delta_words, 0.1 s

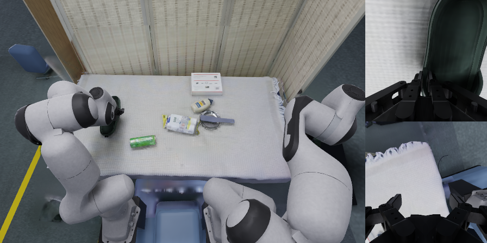R 487 792 365, 0 100 0, -31 0 -95, 85. L -392 1089 671, 0 97 25, -100 0 -3, 9. Camera 1131, 1 87 50, 100 -1 0

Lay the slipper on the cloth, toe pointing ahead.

R right 0 L open 27
